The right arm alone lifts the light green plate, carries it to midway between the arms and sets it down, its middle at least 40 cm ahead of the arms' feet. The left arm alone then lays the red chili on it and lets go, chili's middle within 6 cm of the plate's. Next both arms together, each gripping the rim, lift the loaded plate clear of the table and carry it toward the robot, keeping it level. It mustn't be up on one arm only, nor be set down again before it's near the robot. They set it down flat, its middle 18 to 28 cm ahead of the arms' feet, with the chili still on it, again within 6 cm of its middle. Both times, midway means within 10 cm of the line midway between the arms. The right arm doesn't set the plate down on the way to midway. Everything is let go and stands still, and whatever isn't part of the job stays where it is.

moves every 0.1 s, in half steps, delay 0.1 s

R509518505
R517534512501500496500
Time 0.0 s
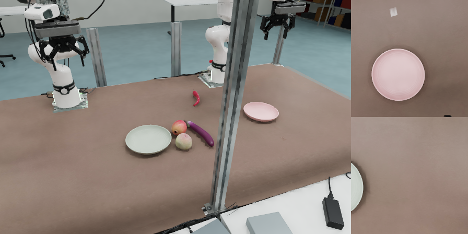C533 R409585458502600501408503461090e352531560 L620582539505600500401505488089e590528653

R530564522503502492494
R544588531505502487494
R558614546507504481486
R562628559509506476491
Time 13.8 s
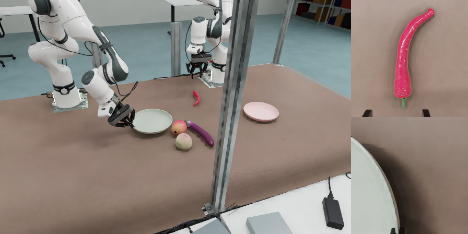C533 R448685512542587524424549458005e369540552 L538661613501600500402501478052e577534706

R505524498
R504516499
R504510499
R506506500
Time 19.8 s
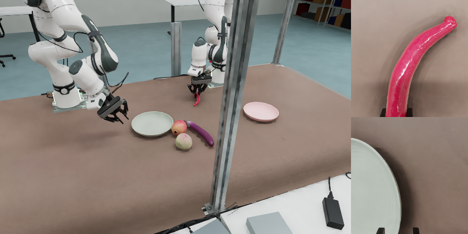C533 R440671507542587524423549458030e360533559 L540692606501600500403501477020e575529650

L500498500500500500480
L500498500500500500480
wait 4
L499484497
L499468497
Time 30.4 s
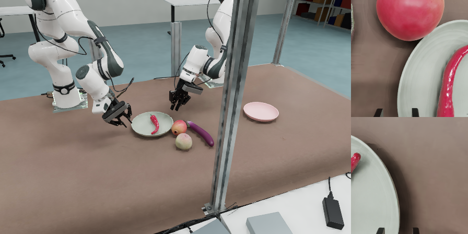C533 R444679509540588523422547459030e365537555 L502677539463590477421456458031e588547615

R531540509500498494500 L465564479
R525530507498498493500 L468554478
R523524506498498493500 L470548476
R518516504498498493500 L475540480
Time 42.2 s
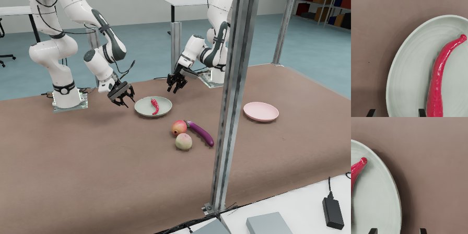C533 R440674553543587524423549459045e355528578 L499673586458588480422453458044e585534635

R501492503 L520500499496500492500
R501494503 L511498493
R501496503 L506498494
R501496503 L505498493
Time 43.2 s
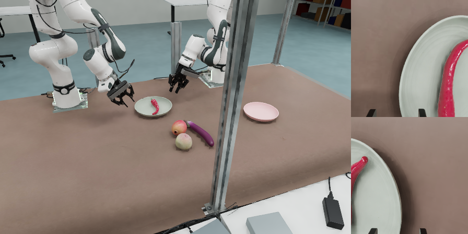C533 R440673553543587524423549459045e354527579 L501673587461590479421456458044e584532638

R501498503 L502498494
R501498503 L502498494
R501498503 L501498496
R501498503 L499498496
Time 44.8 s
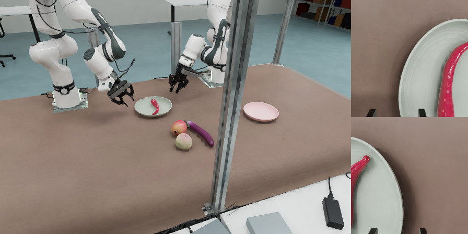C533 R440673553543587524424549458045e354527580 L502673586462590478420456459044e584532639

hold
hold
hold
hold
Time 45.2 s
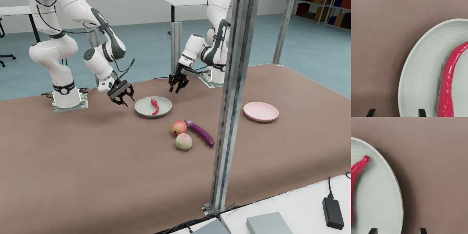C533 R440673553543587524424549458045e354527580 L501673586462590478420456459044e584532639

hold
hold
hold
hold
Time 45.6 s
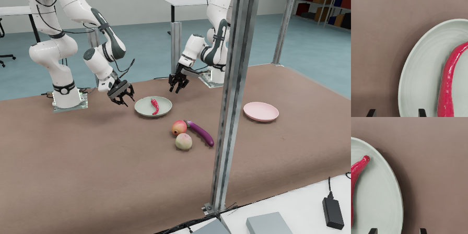C533 R440673553543587524424549458045e354527580 L501673586462590478420456459044e584532639

done
